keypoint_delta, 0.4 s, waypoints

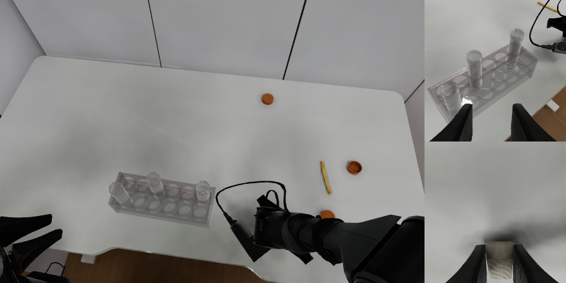R 179 729 179, 36 91 22, -54 1 84, 18. L -254 476 116, 65 51 56, 66 -2 -75, 25. Camera 749, 0 87 50, 100 0 0

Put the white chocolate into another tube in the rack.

R454412527416513550430488542 L500500500503500497497500503
